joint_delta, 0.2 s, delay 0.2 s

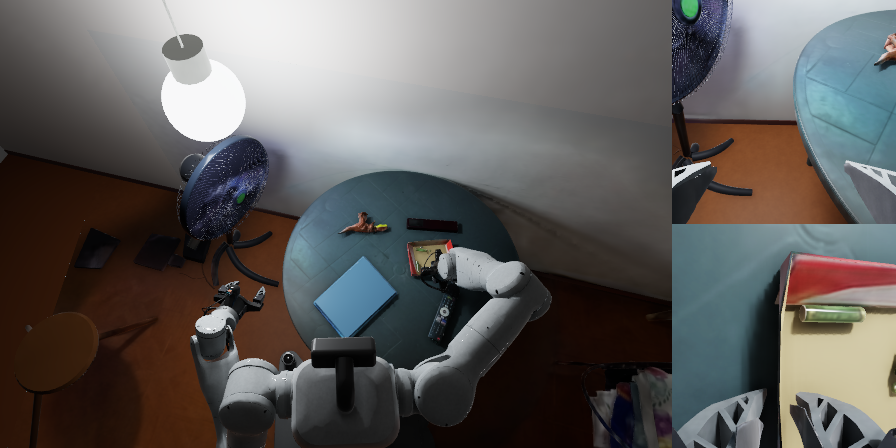R joints 18 -44 -72 -89 41 5 15, 448 -342 25, 29 8 -96, 96 5 29, 20. L joints 118 -78 -122 -133 1 50 -47, 360 301 170, 78 -22 -59, -26 -97 1, 79. Camera -102 -4 1391, 49 1 -87, -2 -100 -3

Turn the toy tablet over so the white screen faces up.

R622546457415475526542501
